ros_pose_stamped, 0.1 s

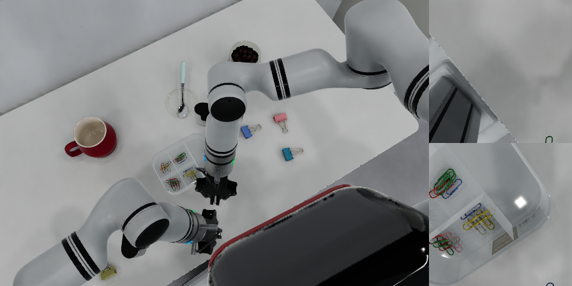R 218 -18 61, -26 23 -94, -64 -77 0, 6. L 154 21 63, -22 -27 -94, 77 -64 0, 6. Camera 124 46 806, 27 -18 -95, -55 -83 0
right_pose: {position: {x: 0.2179, y: -0.0180, z: 0.0614}, orientation: {x: -0.925, y: 0.337, z: 0.165, w: 0.062}}
right_gripper: {position: 0.0059}
left_pose: {position: {x: 0.1536, y: 0.0211, z: 0.0631}, orientation: {x: 0.891, y: 0.419, z: -0.159, w: 0.076}}
left_gripper: {position: 0.0062}

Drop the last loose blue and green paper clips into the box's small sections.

right_pose: {position: {x: 0.2196, y: -0.0215, z: 0.0622}, orientation: {x: -0.925, y: 0.337, z: 0.164, w: 0.061}}
right_gripper: {position: 0.0000}
left_pose: {position: {x: 0.1538, y: 0.0230, z: 0.0631}, orientation: {x: 0.891, y: 0.418, z: -0.158, w: 0.074}}
left_gripper: {position: 0.0000}
